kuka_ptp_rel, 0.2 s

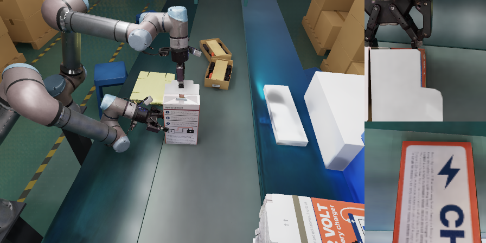R joints 131 -42 95 -203 -121 18, 606 211 112, 90 8 -43, -9 100 0, 69. L joints 82 -71 75 -100 -99 -14, 664 303 296, 9 -17 -98, -9 98 -18, 87. Camera 789 -594 961, -10 70 -71, 99 14 0

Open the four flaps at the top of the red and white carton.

R: GRIP(28.7)
L: PTP_REL {A1 0.18, A2 -0.06, A3 0.27, A4 -0.44, A5 -0.88, A6 0.08}
